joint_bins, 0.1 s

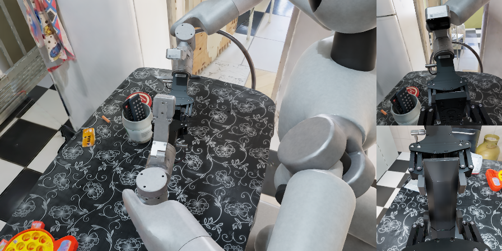R joints 96 32 -120 -85 80 -14 51, 365 81 262, -30 88 -37, 95 33 0, 41. L joints -42 84 65 -119 -70 -12 -36, 355 111 317, 32 -94 -14, -95 -32 -1, 41. Camera 68 611 916, 29 -60 -75, -90 -43 -1

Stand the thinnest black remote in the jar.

128 128 128 128 128 128 128 253 128 128 129 128 128 127 128 0
